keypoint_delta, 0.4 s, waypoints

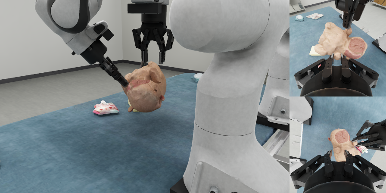R 26 110 728, -1 100 1, -90 -1 44, 46. L -75 188 748, 63 75 19, 27 2 -96, 22. Camera 346, 0 31 95, 100 0 0

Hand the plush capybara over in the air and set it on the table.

R480579561532500582442484537 L455498372491502473514503432
